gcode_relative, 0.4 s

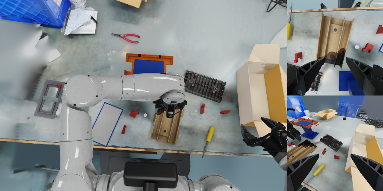R 256 -423 242, 77 28 -58, 35 -94 2, 89. L 339 -86 125, -3 -3 -100, 1 100 -3, 72. Camera 99 18 1038, 31 2 -95, 5 -100 0

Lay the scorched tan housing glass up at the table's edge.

T2 G91 G1 X-15.2 Y-12.6 Z-30.0 A1.7 B-1.8 C-10.0 S72.5
